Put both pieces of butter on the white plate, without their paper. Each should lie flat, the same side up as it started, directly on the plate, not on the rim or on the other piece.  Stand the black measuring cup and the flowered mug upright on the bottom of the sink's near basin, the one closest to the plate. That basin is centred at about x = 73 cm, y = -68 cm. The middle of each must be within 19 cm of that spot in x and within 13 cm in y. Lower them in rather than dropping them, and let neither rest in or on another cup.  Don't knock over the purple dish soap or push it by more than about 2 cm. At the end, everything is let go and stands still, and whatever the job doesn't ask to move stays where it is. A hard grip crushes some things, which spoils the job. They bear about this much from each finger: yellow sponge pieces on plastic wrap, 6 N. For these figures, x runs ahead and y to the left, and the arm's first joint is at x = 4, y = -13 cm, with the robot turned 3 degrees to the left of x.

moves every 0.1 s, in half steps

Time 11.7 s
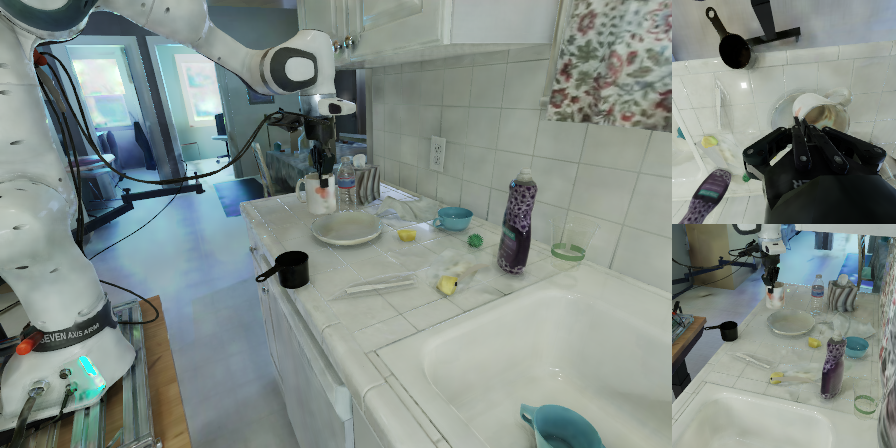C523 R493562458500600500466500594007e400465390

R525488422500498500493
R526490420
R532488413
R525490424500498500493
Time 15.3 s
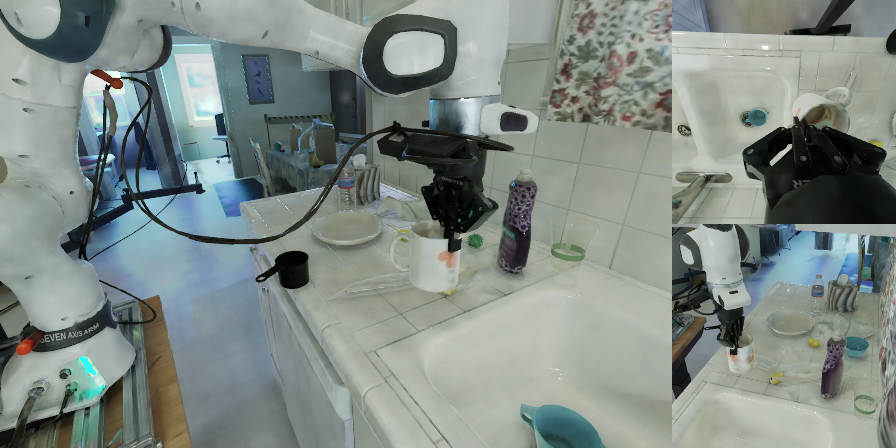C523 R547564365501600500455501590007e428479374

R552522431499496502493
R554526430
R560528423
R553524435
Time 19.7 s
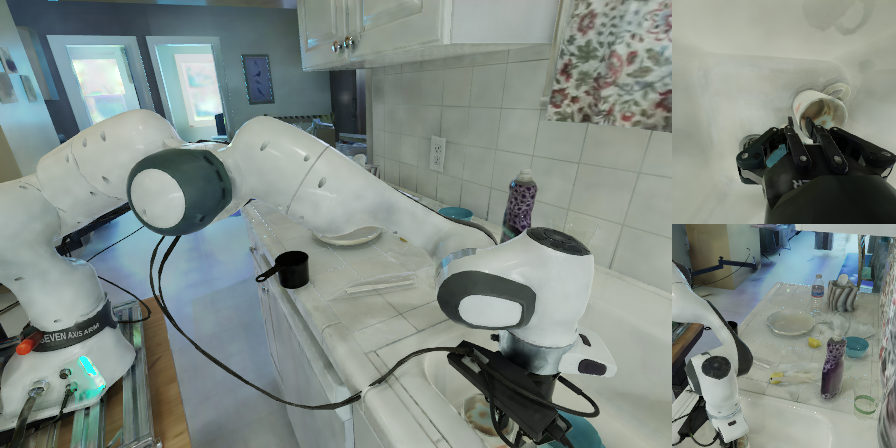C523 R566636338500600500452500588028e456530362

R498514501
R498508501
hold
hold
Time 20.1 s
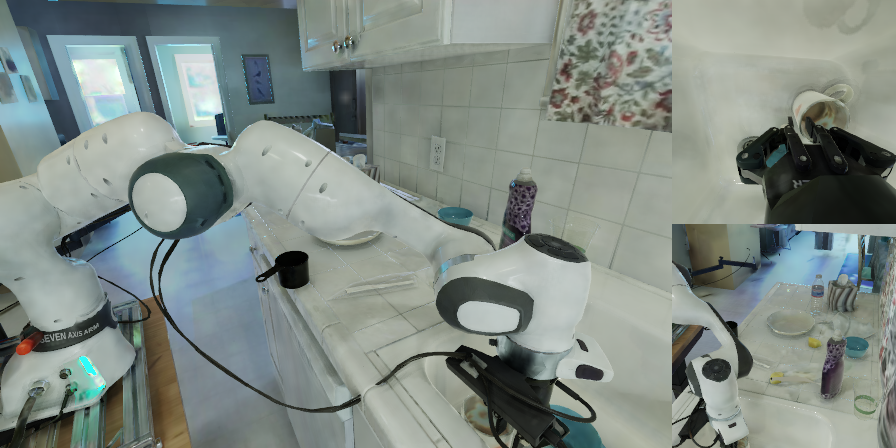C523 R566638338500600501452499588028e456531362

R500496500
R500496500
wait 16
R498474499
R498450499
R497406503500500500524
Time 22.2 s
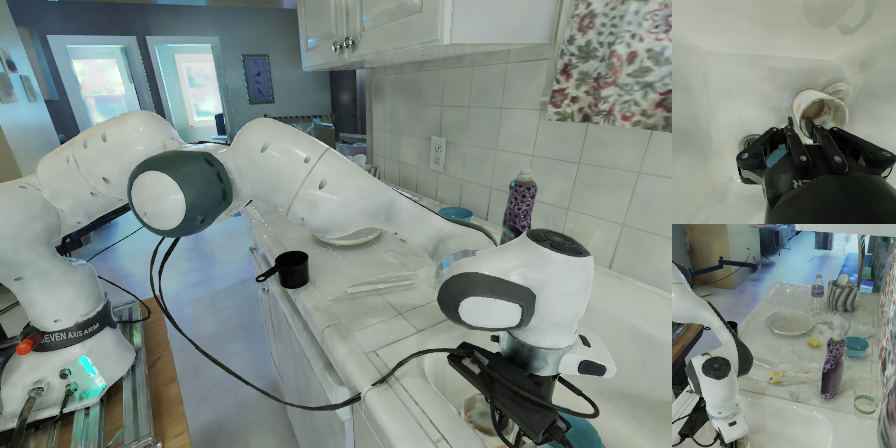C523 R567635338500600501452500587029e456530362

R495370505499498502524
R489346518499498502521
R483338526499496504512
R474348551497492503500
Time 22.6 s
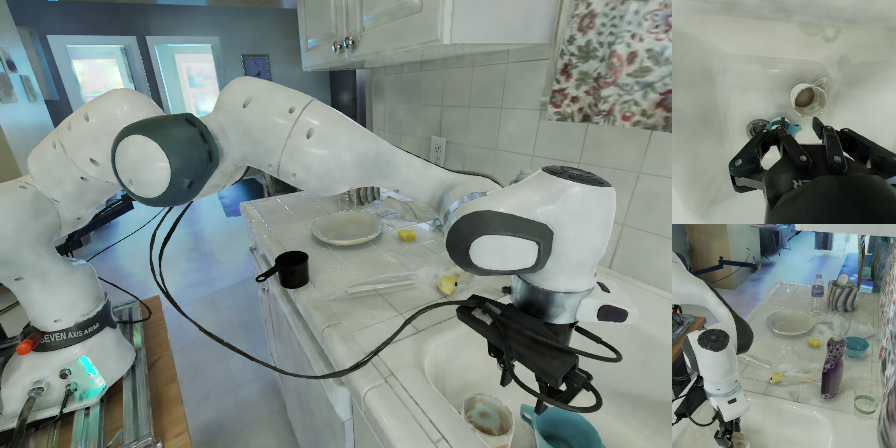C523 R569613341501600502451499587052e454519363

R469362570497490503500
R465382592497482503500
R461396606495478505500
R460422601495474505500
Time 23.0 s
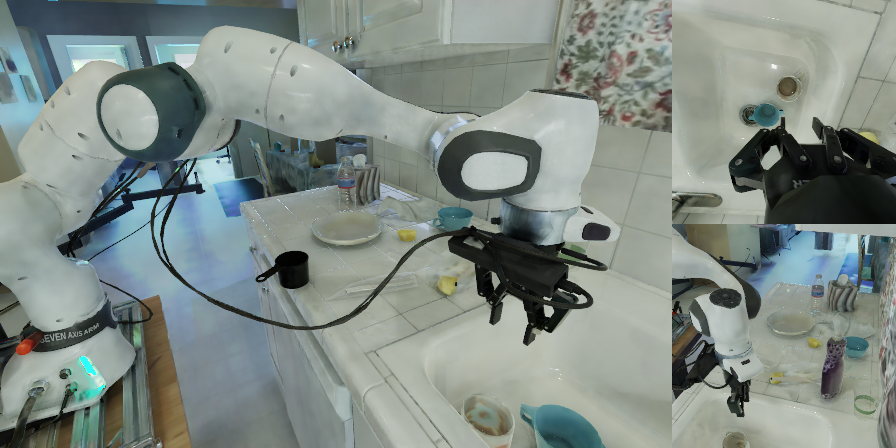C523 R567594355501600503443498582051e450507368

R460444595493474502500
R463460585493474502500
R467476555496480501500
R470486556496482501500
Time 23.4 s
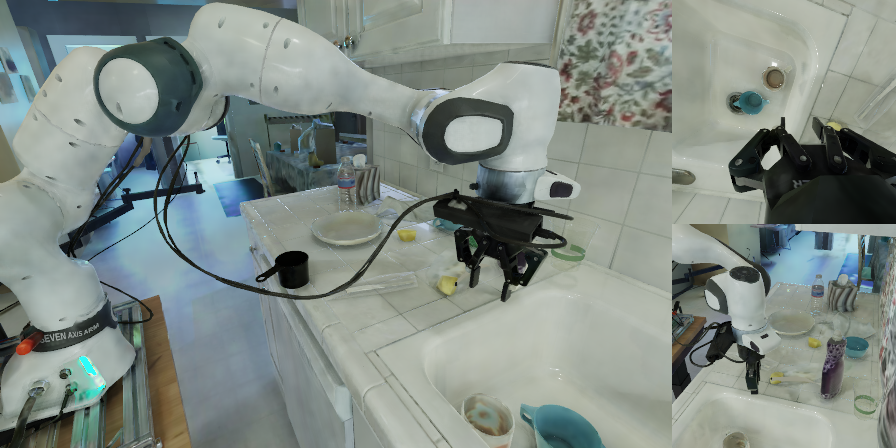C523 R565588368500600502435498576051e447501373

R471492561496484501500
R472494573494484498500
R478496560494488498500
R478500567495490497500
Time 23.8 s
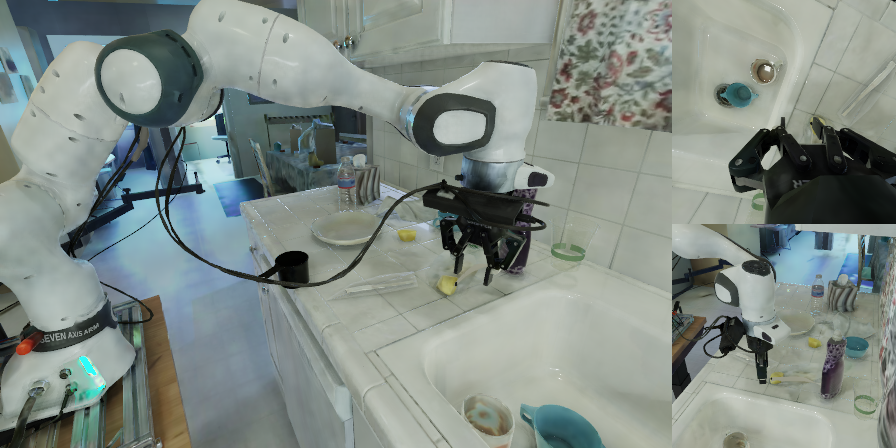C523 R562587379498600503429497571051e445498377

R480502565495492497500
R483506564493494496500
R486506560493496494500
R492504539493500494500
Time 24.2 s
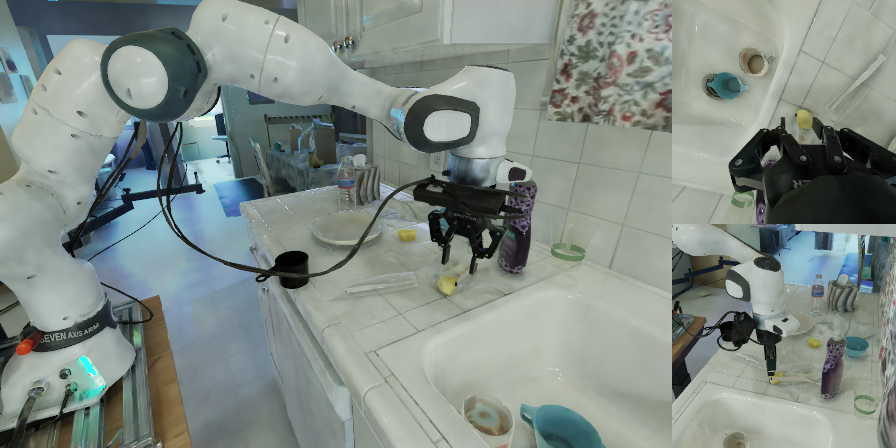C523 R559588391497600502425496566051e444496380

R492508529493502494500
R495510519493502494500
R495512517495502495500
R497512518495502495500
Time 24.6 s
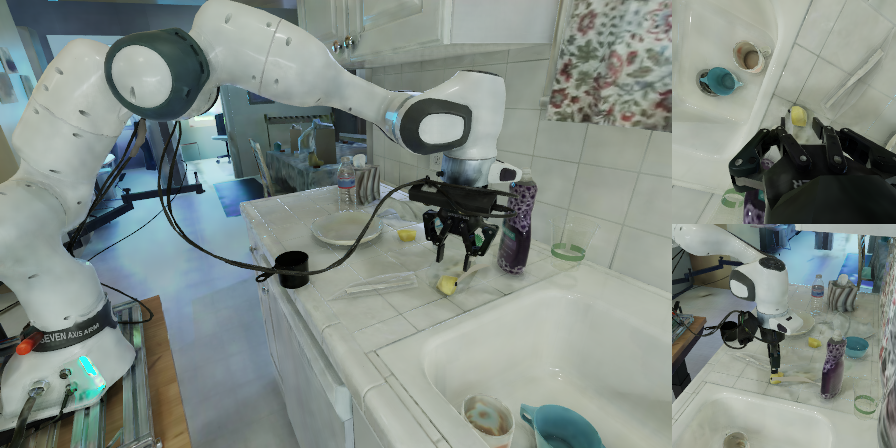C523 R558589395497600502424496565051e443496382

R497510518495504495500
R500510516494504492500
R500510516494504492500
R500510515493504494500
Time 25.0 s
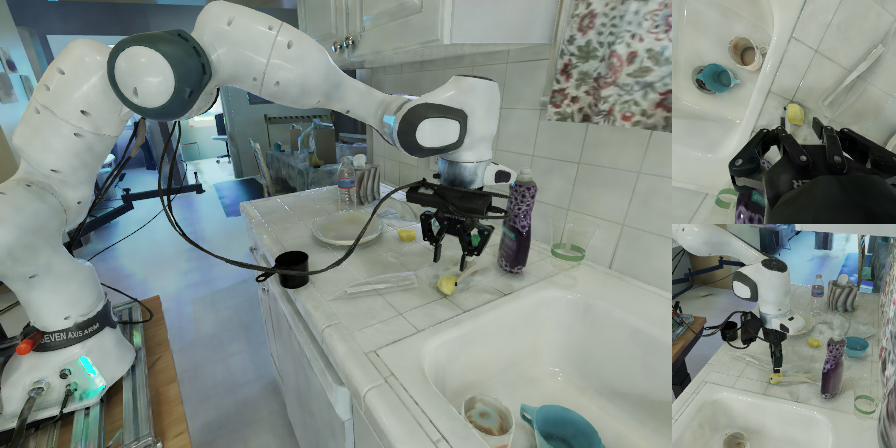C523 R557591398497600502423496564051e443496383

R499508512495504495500
R500504506495504495500
R501504502495504495500
R504502499494506492500
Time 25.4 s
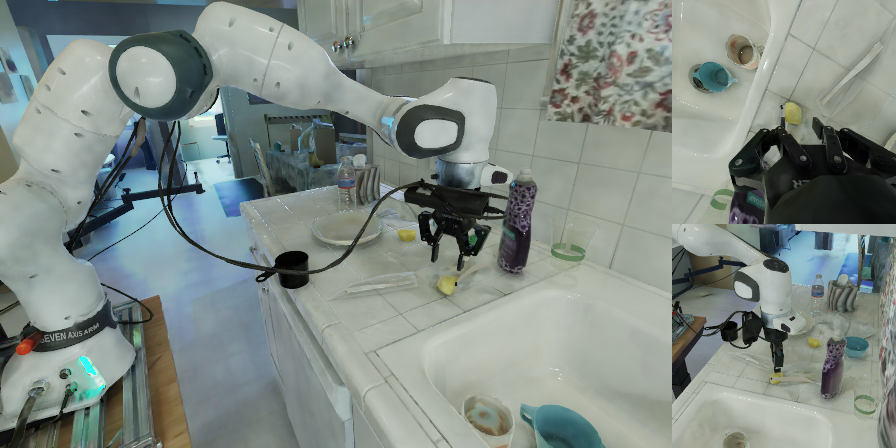C523 R557591399497600502423496564051e443496383

R504502499494506492500
R504502499493504494500
R500500500495504495500
hold
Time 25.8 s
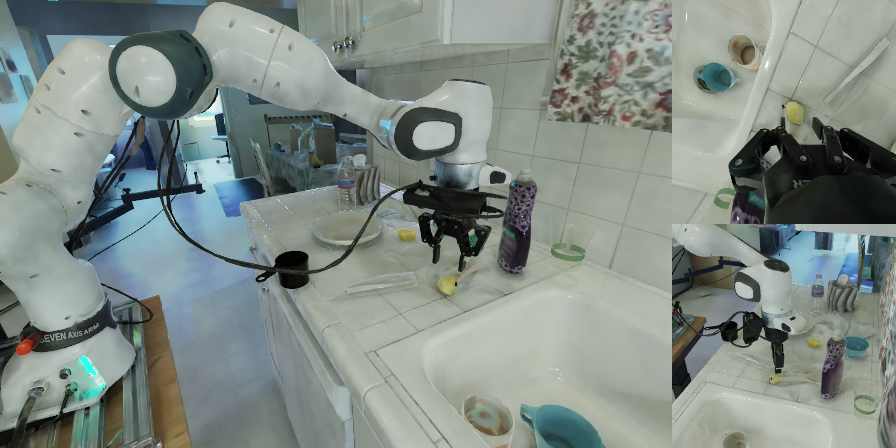C523 R558592399499600500424499565051e443496384

R496496499
R497496497
hold
hold
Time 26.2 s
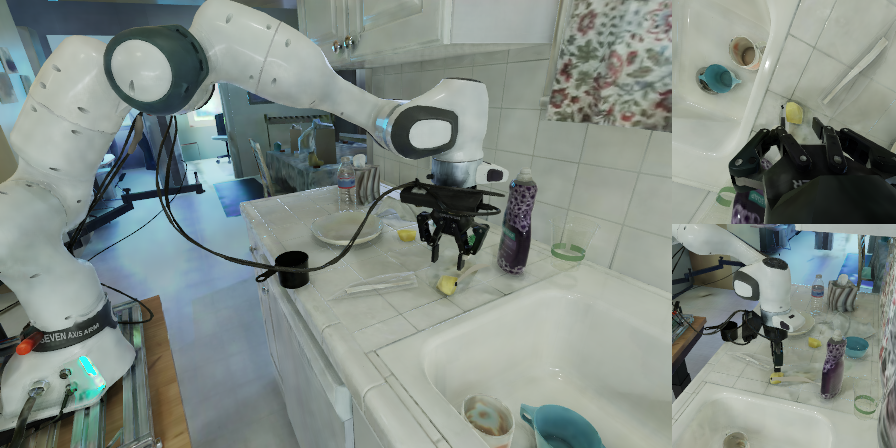C523 R557591399500600500425500566051e442494384

hold
R502502499
R502502499
R504502499
R504502499
R504502499
R504502499
R504502499
R504502499
R504502499
R504502499
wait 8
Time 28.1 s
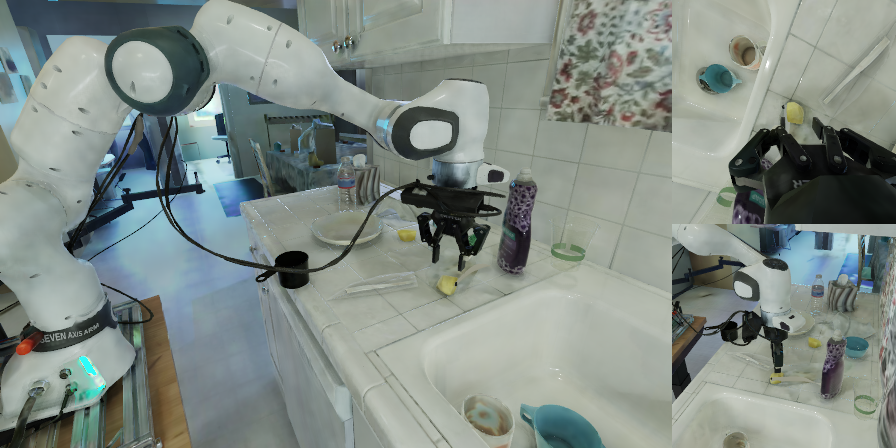C523 R557592399500600500425501566051e442495384

hold
hold
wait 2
R496506499501494502495
R495510497501488502495
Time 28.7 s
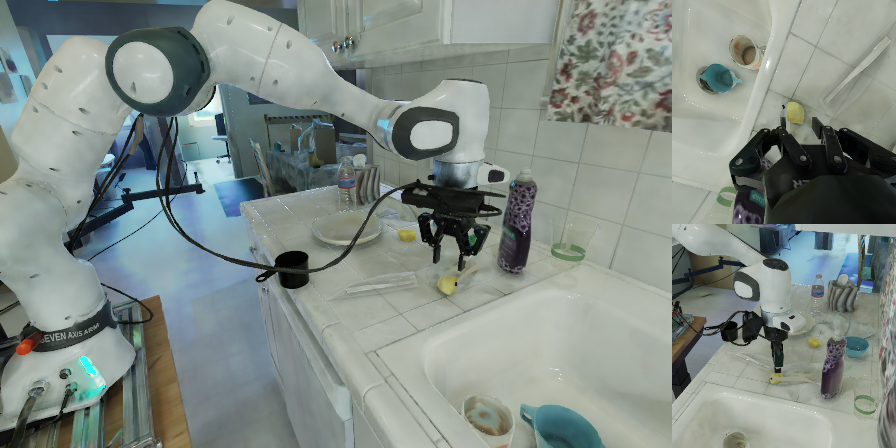C523 R558592399500600500424501565048e442495384

R495512497501488502500
R497516497501490502500
R496516499502492501500
R498516501
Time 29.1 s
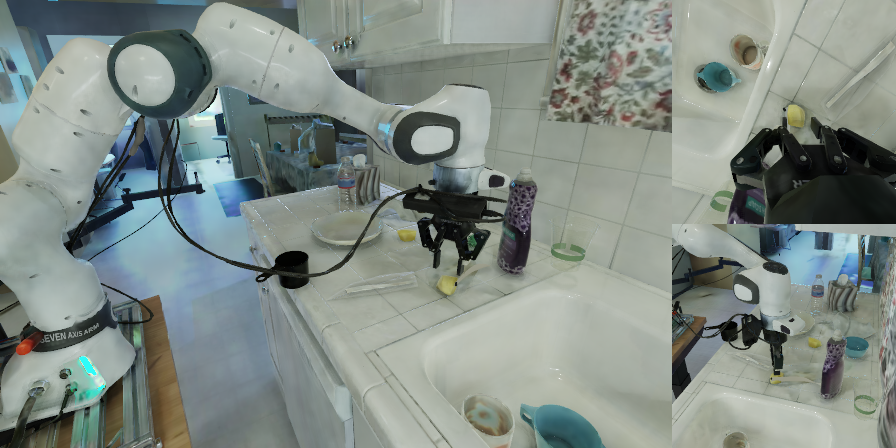C523 R557594398499600499422500563046e443496384

R499516504
R499518504
R497516503
R497518503
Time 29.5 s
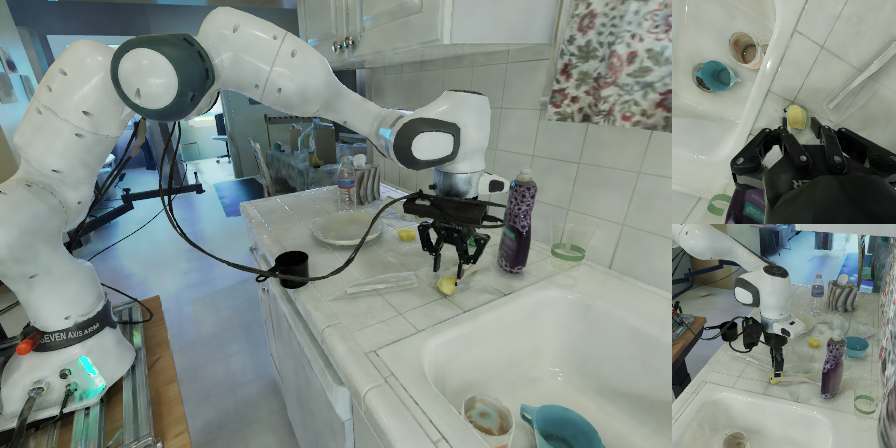C523 R557596398499600499422500562046e443497384

R497520503
R495518503
R495520503
R495520503
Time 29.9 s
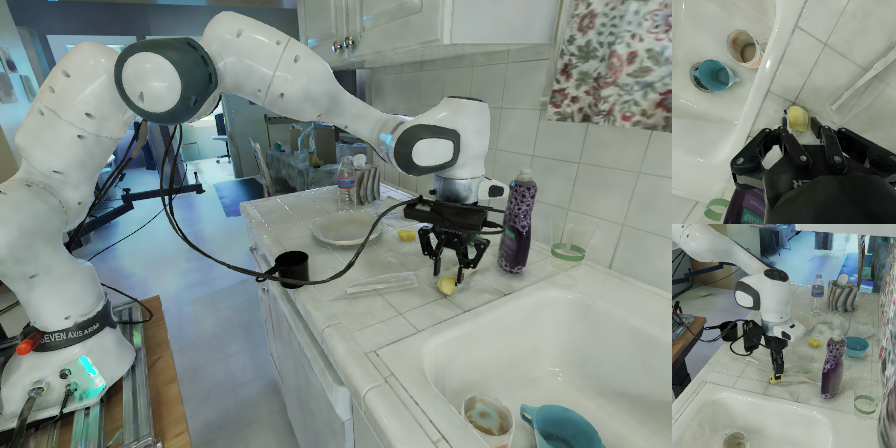C523 R558599398499600499422500562046e444498384

R493518502
R493520502
R493520502
R493520502
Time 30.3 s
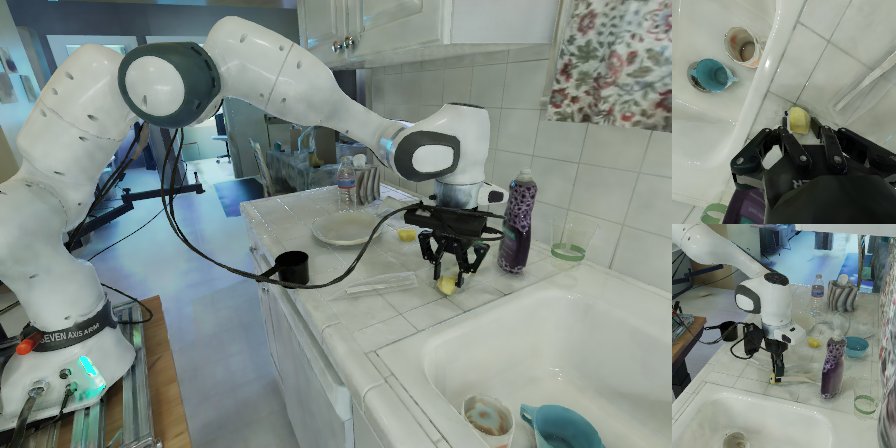C523 R558601398500600499422500562046e445499384

R491520502
R491520502
R491516502
R491512502
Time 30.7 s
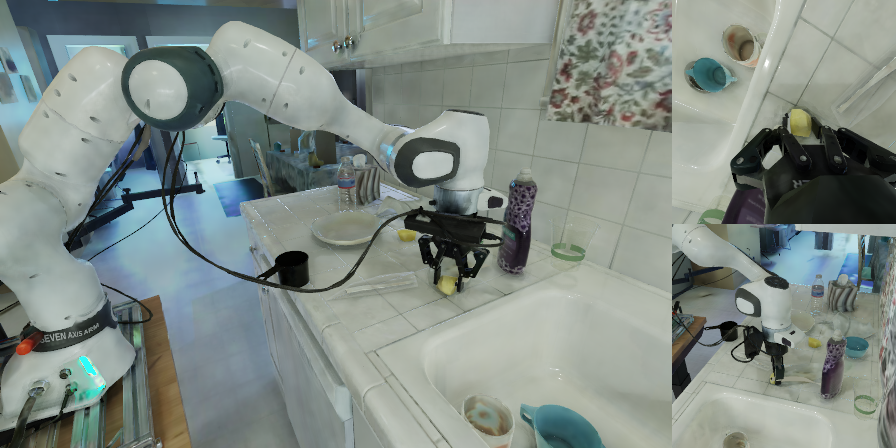C523 R558604398500600499422500562046e445500384

R491506502
R491504502
R491502502
R491502502
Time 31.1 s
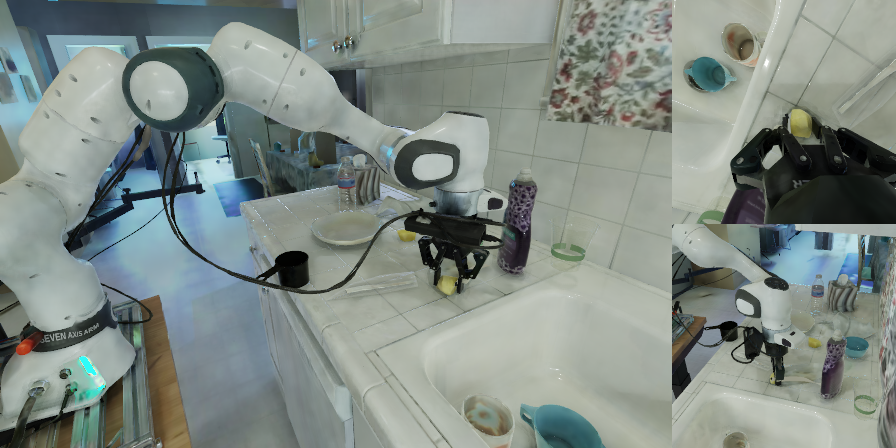C523 R558605398500600500422500562046e446500384

R491500502
R492498500
R492496500
R492494500
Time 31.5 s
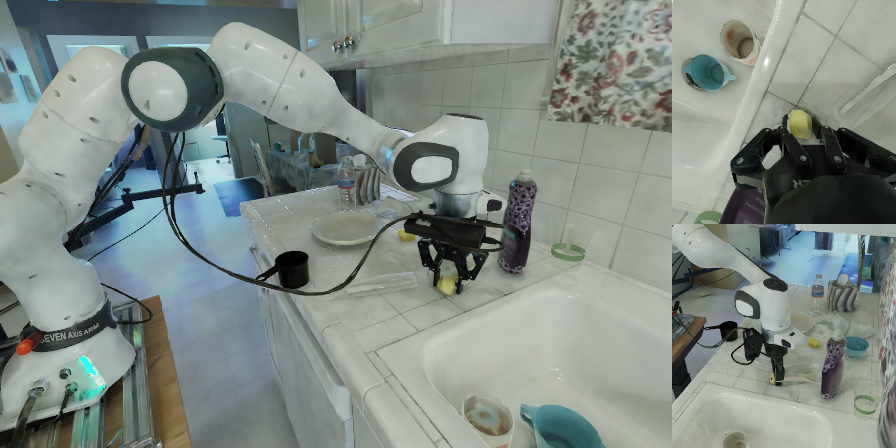C523 R558605398500600500421500561046e446500383

R492494500
R494496500
R498496499
hold
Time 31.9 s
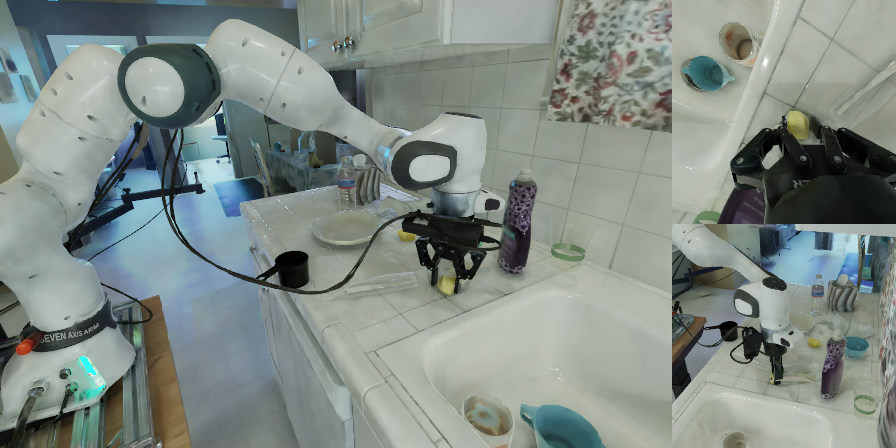C523 R557605398500600500421499561046e445499383

hold
hold
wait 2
R502502501498502499491
R502502501498502499491
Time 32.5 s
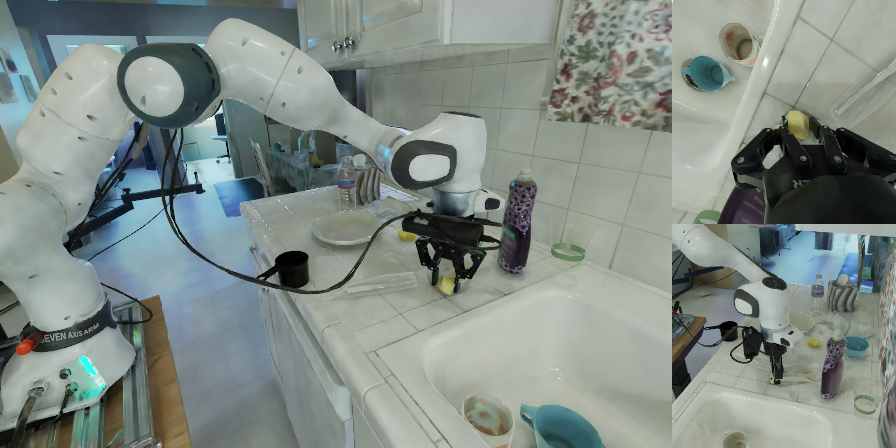C523 R557605398500600500421500561040e445499383

R502502501498502499494
hold
hold
hold
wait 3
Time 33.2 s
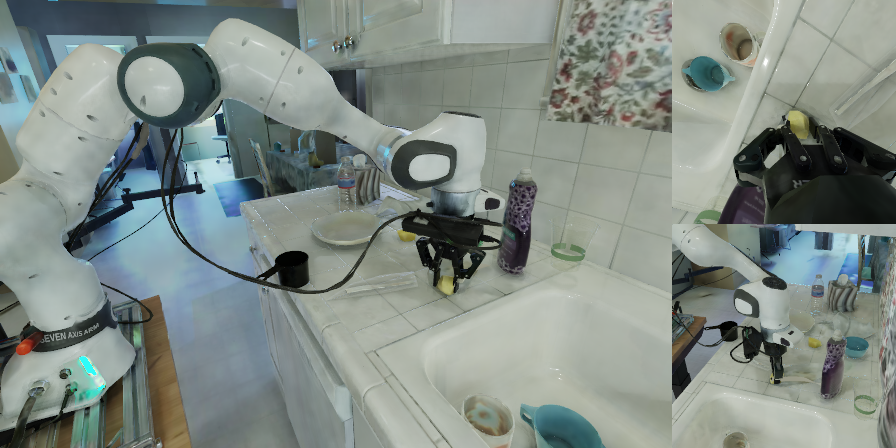C523 R557605398500600500421500561037e445499383

hold
R501502498500500500491
R501502498500500500491
R501502496500500500494
